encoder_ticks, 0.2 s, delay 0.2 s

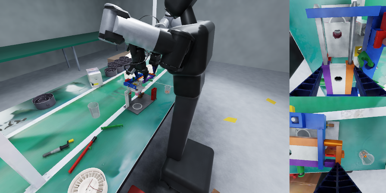R joints -101 -56 79 -136 -89 78 18, 239 -81 232, 14 3 -99, -5 -100 -3, 0. L joints -109 57 -95 -122 -79 -60 101, 276 53 220, -1 -9 -100, 99 -14 0, 64. Camera -163 769 644, 41 -72 -56, -87 -50 0
904,1410,2945,501,1035,2936,2249,0,804,2699,972,656,1145,1363,3202,64

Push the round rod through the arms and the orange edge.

904,1410,2945,501,1035,2936,2249,0,803,2697,971,657,1145,1362,3200,77
